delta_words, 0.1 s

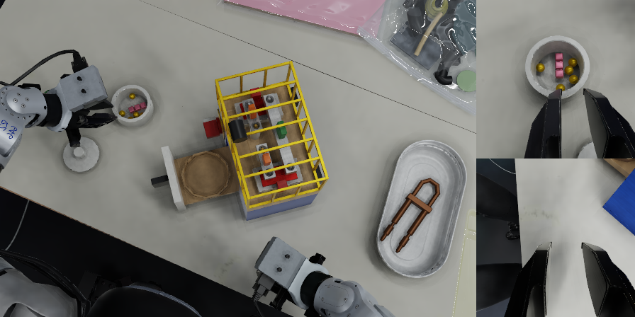R 43 878 65, -57 74 34, 52 0 86, 24. L -208 880 310, 62 75 23, 36 0 -93, 17. Camera 940, 0 97 26, 100 0 0

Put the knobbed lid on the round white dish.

R right 0 open 1 L left 5 up 4 near 5 tipright 1 close 1
